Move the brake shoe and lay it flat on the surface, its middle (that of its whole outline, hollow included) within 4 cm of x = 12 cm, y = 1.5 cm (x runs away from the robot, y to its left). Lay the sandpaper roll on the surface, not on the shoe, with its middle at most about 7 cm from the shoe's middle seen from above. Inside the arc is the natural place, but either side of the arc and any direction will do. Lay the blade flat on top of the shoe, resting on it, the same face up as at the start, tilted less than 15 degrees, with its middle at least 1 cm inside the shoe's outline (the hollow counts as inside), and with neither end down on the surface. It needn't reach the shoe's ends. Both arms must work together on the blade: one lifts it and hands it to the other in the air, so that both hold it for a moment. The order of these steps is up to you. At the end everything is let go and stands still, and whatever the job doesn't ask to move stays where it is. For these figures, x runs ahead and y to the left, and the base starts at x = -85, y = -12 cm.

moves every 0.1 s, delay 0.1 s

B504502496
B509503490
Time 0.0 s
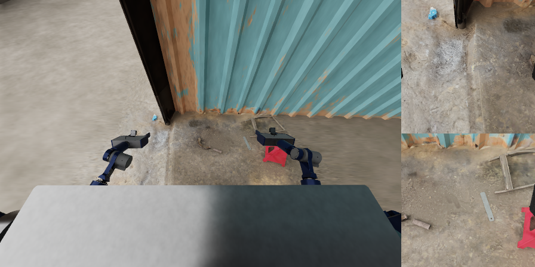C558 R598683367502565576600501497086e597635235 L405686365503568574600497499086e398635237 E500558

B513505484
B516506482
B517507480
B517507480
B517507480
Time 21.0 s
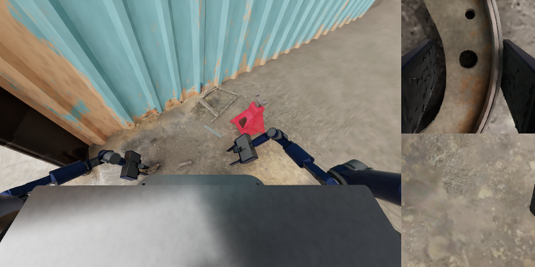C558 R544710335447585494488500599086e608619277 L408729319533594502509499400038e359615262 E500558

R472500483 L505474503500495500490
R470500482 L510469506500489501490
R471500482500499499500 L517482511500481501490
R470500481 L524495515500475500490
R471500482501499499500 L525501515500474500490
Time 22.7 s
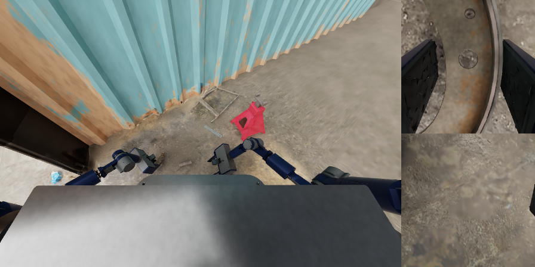C558 R513709317450586492484500599086e598625271 L426719328524595520567499426038e371626252 E500558

B509517507
B509517507
B509517507
B509517507
B509517507
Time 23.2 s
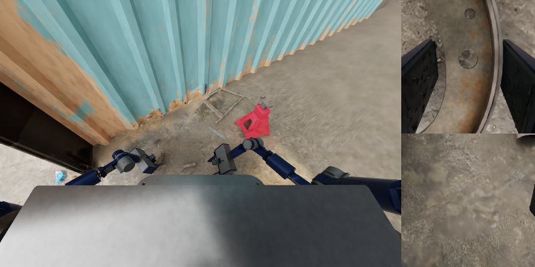C558 R513709317450586492484500599086e598625271 L426719328524595520567499426038e371626252 E500558

B509517506
B509517507
B509517507
B509516507
B509516507
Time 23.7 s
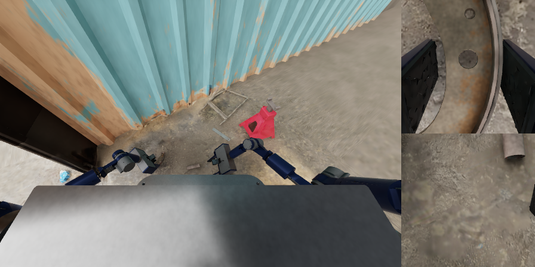C558 R513709317450586492484500599086e598625271 L426719328524595520567499426038e371626252 E500558

B509516507
B509517507
B509517507
B509517507
B509517506
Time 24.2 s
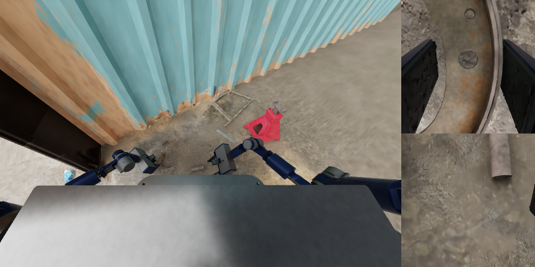C558 R513709317450586492484500599086e598625271 L426719328524595520567499426038e371626252 E500558

B509517506
B509517507
B509517507
B509517507
B509517507
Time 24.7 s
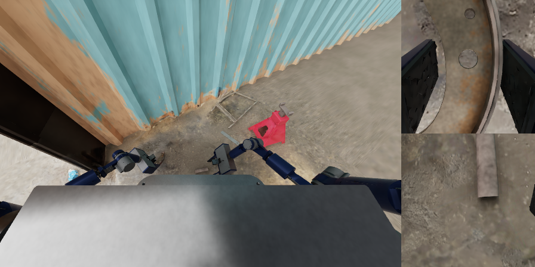C558 R513709317450586492484500599086e598625271 L426719328524595520567499426038e371626252 E500558

B509517507
B509516507
B509516507
B507512505
B504508503
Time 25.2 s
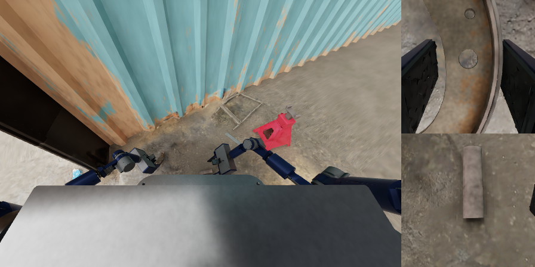C558 R513709317450586492484500599086e598625270 L426719328524595520567499426038e371626252 E500558

hold
hold
hold
hold
R496515500500500500470 L500511500
R492529502500499500470 L499521500
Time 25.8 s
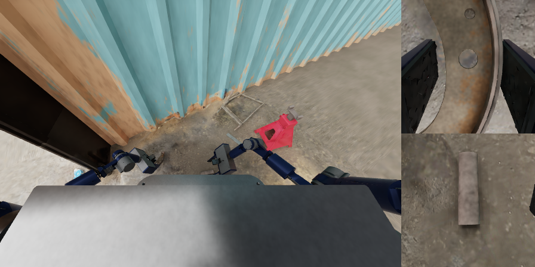C558 R514712317451587492485500599068e596625271 L425720329524595521567499426038e372626252 E500558

R494534501500499500489 L499521500500499499490
R494534501 L500518500
R497519501 L501514499
R498504500 L501512500
L500506501
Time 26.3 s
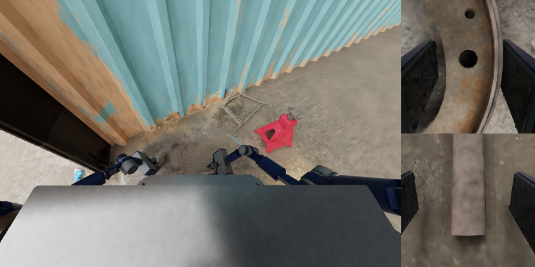C558 R512725317451587491483500599059e588624272 L425730328524595521568499426038e374627253 E500558

hold
hold
hold
R496508500500500499486 L500500499500500500519
R493517501500500499486 L500500499500500500519
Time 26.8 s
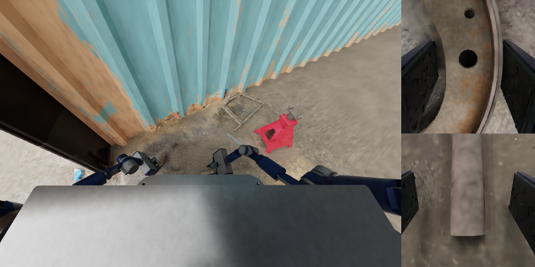C558 R512726317451587491484500599054e588624273 L425730328525595521568499426041e375627253 E500558

R495511501500500500461 L501500500500500500513
R498501501499500500465
R500500500500500500486
R499500500500500500492
R500500500500500500492
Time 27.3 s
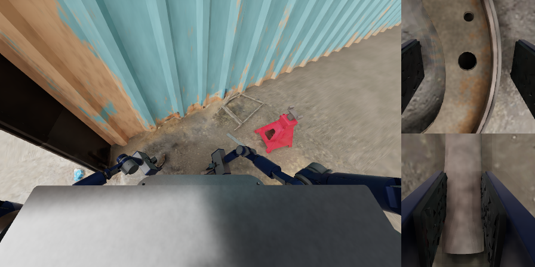C558 R510729318451587492484500599020e583623275 L425730328525595521568499426057e375627253 E500558

R500500500500500500492
L500489500
L500476500
R500490500 L493465500502499499500
R500479500 L487458500504497498500
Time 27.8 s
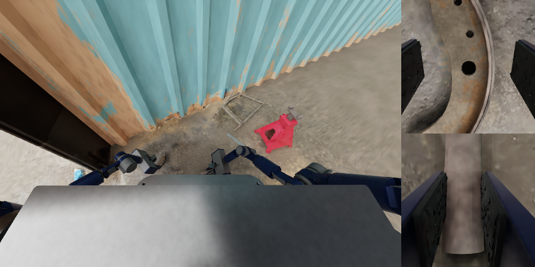C558 R509727318451587492484501599020e585623274 L425719330526594524568499427057e370625250 E500558

R502470509500506500490 L476460500506494495500
R503464520501513500490 L469464502507493492500
R505477533501522500490 L467470501507493494500
R508493542500529500490 L472474500507494494500
R507498544500530500490 L484487499504497497500
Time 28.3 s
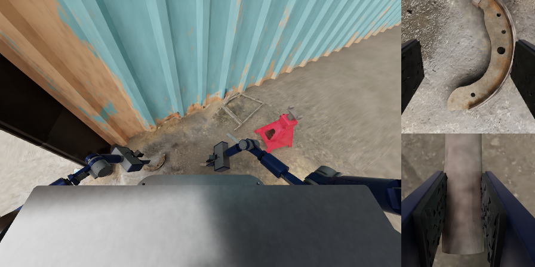C558 R510714329450587504510501600020e591625272 L412702331532587537576500435057e357619239 E500558

R507498545501530500490 L495498498
R505498537501525499490
R504499528500519500490
R501499515500510500490
R500500503e495502497
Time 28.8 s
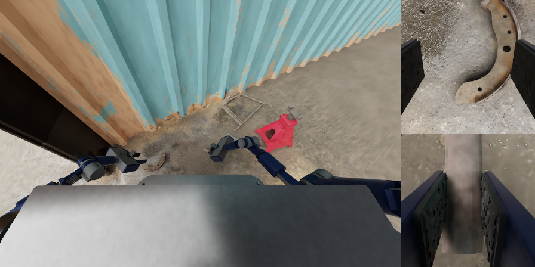C558 R515714348458587527554500584020e587625271 L409700331532586539577500436057e354617236 E500558

hold
hold
hold
hold
L514497491
L528492482499500499500
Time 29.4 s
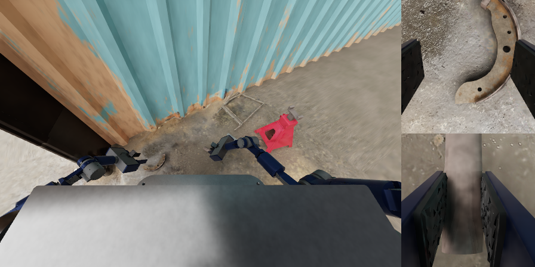C558 R515714349459587527555500584020e586625271 L411699330532586540577501436057e356618234 E500558

L534491479
L534491479
L519495488
L504499497
hold
